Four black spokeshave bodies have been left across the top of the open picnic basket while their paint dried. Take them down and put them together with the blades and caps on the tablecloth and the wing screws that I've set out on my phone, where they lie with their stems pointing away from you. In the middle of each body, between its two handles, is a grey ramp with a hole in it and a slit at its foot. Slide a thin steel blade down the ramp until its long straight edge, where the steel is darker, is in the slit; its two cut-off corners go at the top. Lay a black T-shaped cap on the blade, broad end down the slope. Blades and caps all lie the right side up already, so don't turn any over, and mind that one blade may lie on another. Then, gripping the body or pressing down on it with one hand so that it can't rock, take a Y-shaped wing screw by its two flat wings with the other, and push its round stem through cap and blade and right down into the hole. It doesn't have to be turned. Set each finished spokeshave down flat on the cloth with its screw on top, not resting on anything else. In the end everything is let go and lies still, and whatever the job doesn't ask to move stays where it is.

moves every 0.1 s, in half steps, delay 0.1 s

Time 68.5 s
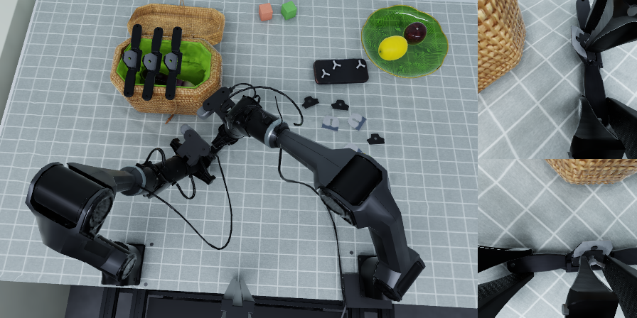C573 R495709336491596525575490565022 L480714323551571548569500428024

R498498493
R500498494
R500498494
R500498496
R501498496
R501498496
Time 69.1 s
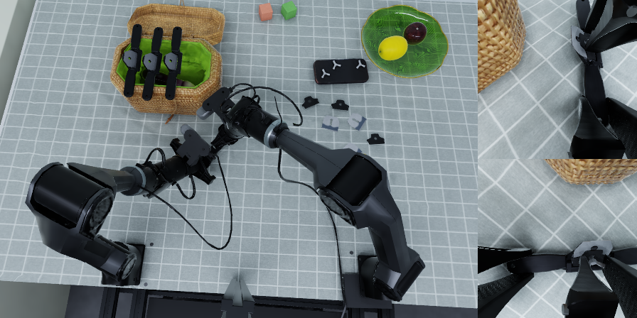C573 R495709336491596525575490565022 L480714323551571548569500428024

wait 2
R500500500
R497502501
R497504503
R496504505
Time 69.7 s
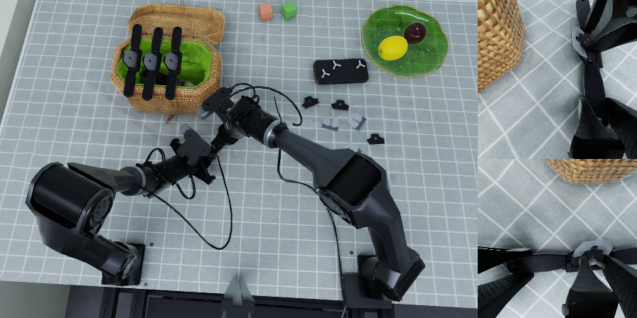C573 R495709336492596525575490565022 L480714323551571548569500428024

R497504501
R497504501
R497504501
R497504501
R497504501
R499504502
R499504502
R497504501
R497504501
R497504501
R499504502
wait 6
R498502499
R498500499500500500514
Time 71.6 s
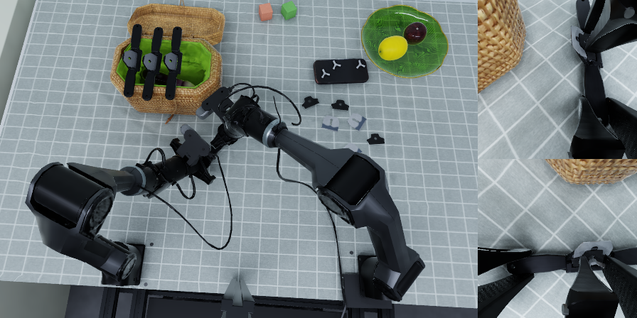C573 R495709337492597525575489565022 L480714323551571548569500428024

R500500500500500500513
R500502500500500500507
hold
hold
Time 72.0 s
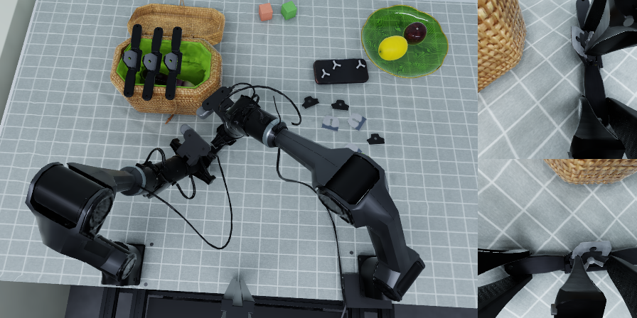C573 R496710337492596525575489565034 L480714323551571548569499428024

hold
R499496497
R500496496
R502494494
R502492494
R502492494
R502492494
R502494494
R502494494
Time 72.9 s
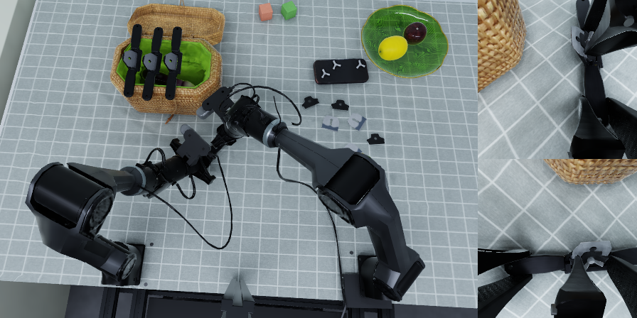C573 R496710337492596525575489565034 L480714323551571548569499428024

R502494494
R501492496
R501492498
R503494499
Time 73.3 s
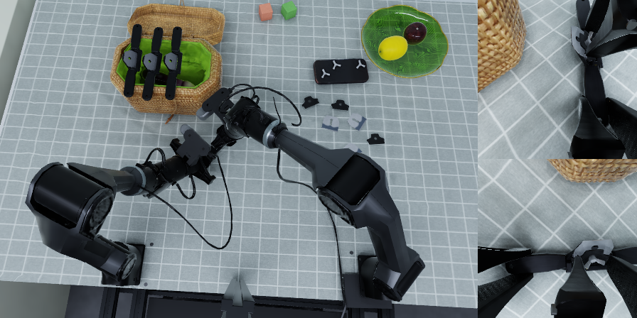C573 R496710336492596525575489565034 L480714323551571548569499428024

R503494499
R503494499
R502494501
R502494501
R502494501
R502494501
R501494503
R499496502
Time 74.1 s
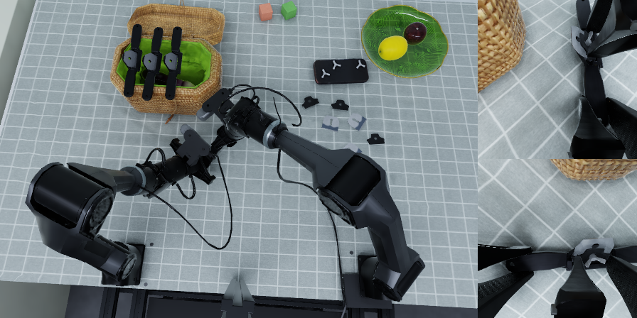C573 R496710336492597525575489565034 L480714323551571548569500428024

hold
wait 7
R510480491 L500494500
R519462478 L500488500503500499490
R549468485496510500535 L500486500
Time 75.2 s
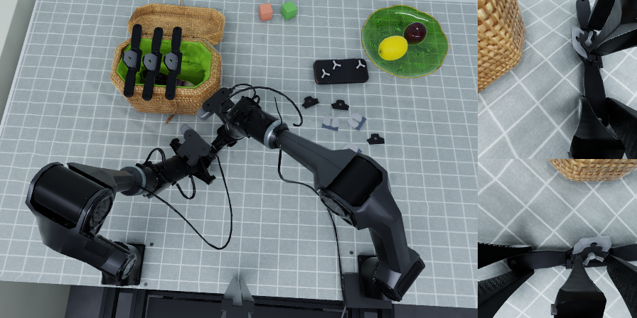C573 R496707335492596525575489565034 L480714323551571548569500428024

R572486496492520499535 L502484501
R584502505488528498520 L504482501504498495490
R593508508486532497500 L506484502504498495514
R593508508486534497500 L507484505505498493511
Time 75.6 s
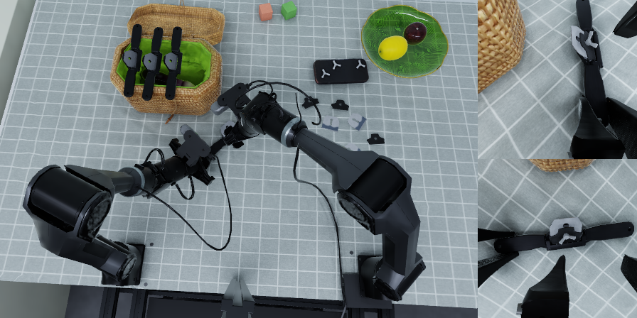C573 R506703335494597523581491558068 L480714322550572548568501427024

R585508507487532499500 L509482505503498493509
R585510507487534499500 L509480504505498493512
R588510506487534499500 L509474505505498491512
R580510505487530499500 L511474504507500492506
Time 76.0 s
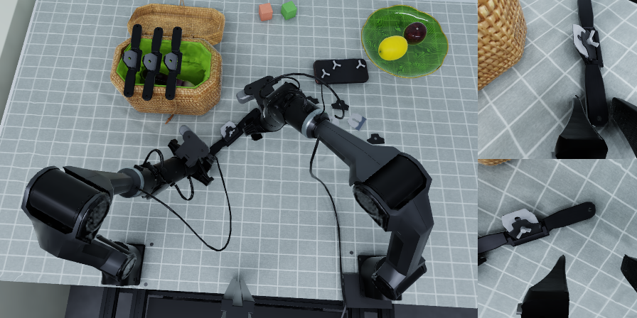C573 R520703337498598519591494542068 L479714322549573548569501428042

R580510503489532500500 L504460500511498489500
R584510505489534500500 L499446497516498487500
R574510503489532500500 L501440503517498485500
R572508502489532500500 L498422527517488485510
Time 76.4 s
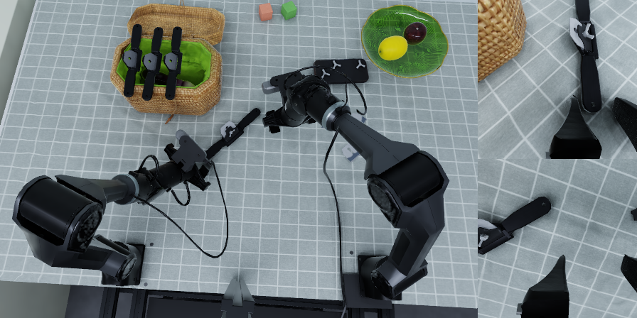C573 R532703339500599514597496524068 L477712318549573548569502428045

R573508500489532502500 L491406546517478485510
R573510500490530503500 L486402553515472484505
R577512502490532503500 L485396561515468484500
R578514503489534502500 L482390562513466484500
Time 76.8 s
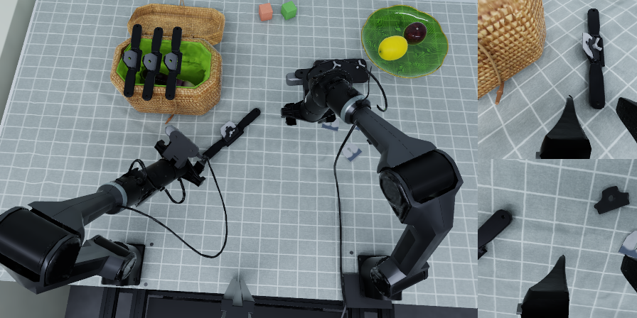C573 R544703341501599511600499507068 L472704321544571555576504435054

R570514501489532502500 L486396559514470482500
R560518500489528500500 L483398560511466483500
R550524498489524500500 L482398564510466485500
R536524497491518501500 L489410556510472485500
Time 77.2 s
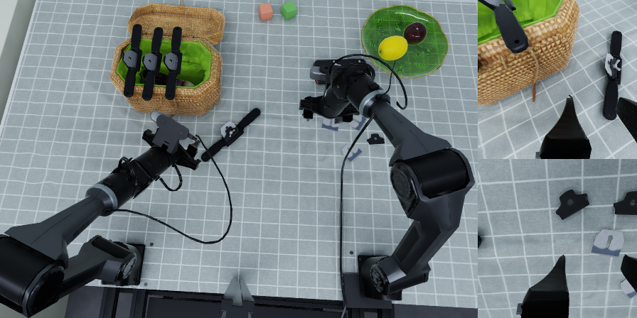C573 R555703343501600507599500489068 L467694327534570563586503450054

R532526495489516500500 L487412561508468484500
R529526496489514500500 L485414567508464486500
R523524496491510501500 L491424557510472487500
R516520498494508500500 L493436557507474488500
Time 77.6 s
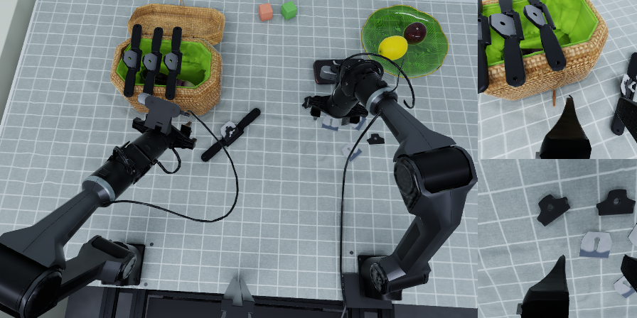C573 R560705343501600504598500481068 L462685335522571567594502467054

R511516498496506500500 L495448558504476489500
R510516497496504500500 L494450560504476489500
R510514497 L502454546507482488500
R506514496 L505458543507484488500
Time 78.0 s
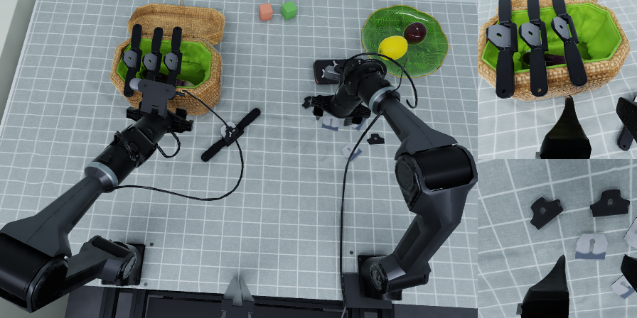C573 R561706343501600503597500478068 L458682341513573567598502479054

R503514497 L506458541509486488500
R503514497 L506458541508488490500
R503514497 L506458539510490491500
R503510497 L509458538510490491500
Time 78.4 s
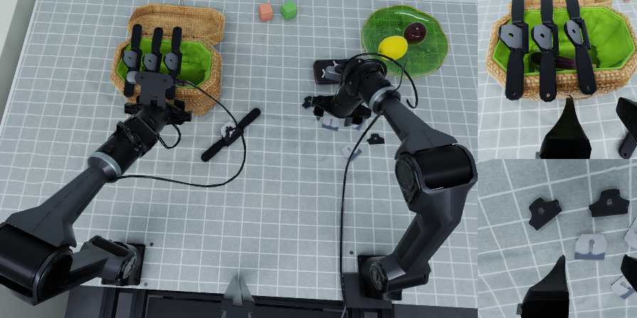C573 R561707343501600502597500477068 L457681344507575566599502487054

R503506499 L509460538511490489500
R501504498 L509458538511492489500
L510460536511494489500
L512462530511496489500
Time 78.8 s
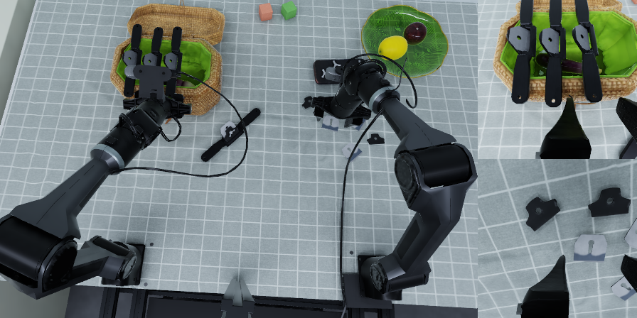C573 R562708343501600501597500477068 L455680347503576565600502493054

L514464525513498490500
L517464522513500490500
L517464522513500488500
L517464522513500488500
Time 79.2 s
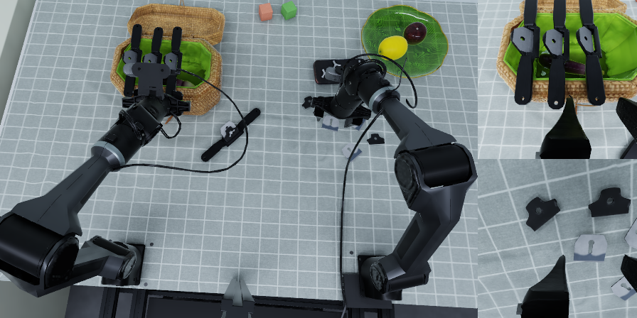C573 R562708343501600501597500477068 L455680347502576565600502495054

L517464522513500488500
L516468519513502490500
L514476514509502493500
L508484507506502496500
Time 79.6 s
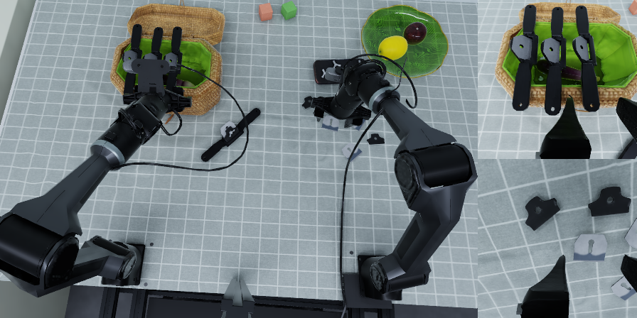C573 R562708343501600501597500477068 L456677349504574567600499495054

L503490503
L502494501
L500496500
hold
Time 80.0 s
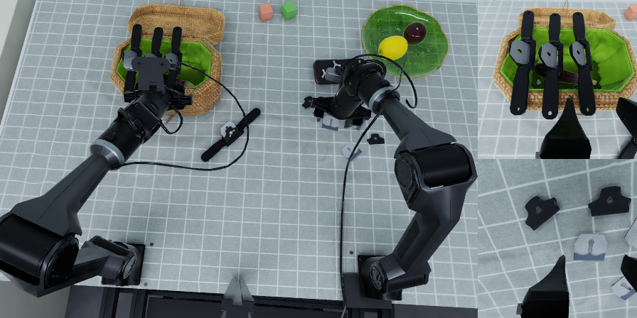C573 R562708343501600501597500477068 L457676350505573568600498494054

hold
hold
hold
hold
R503512508500502500487 L501524509500498500489
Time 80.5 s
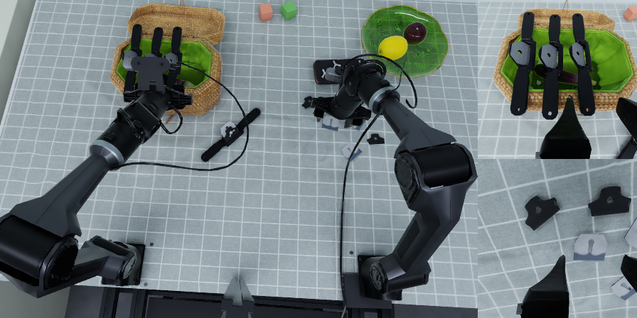C573 R562708343501600501597500477068 L457676350505572569600498494054

R506522513500504500487 L503546520502498501489
R508528514500504500493 L503562520499498502494
R507526520 L499570513
R505522519 L498550506
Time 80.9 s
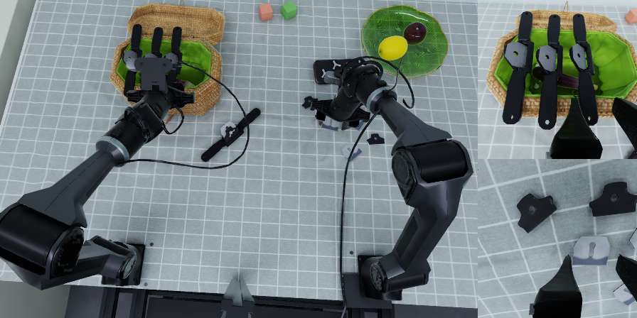C573 R562712342501600498597498476056 L458680353505571571600497495044

R502520518 L497532501
R501510515 L497522497
R502508511 L497520497
R502508511 L496520494
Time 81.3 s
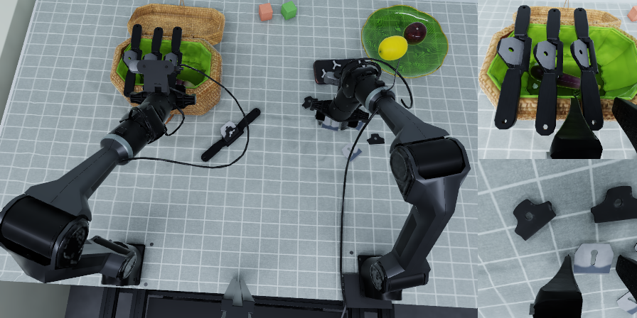C573 R563714343501600499597499476055 L458683354505570571600497495044

R502508511 L496520494
R502508511 L497516497
R502508511 L499510497
R501508509 L498504499499500502462
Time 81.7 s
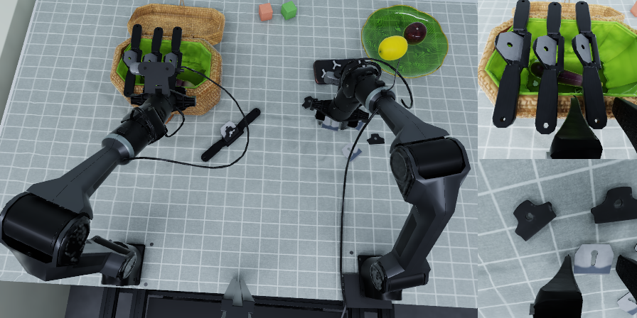C573 R563714344501600499597499475055 L457685354505572570600498495044

R501506509 L498502499500500500462
R501506509 L498502499500500500478
R502508507 L500502500500500500483
R502506505 L501502498500500500483
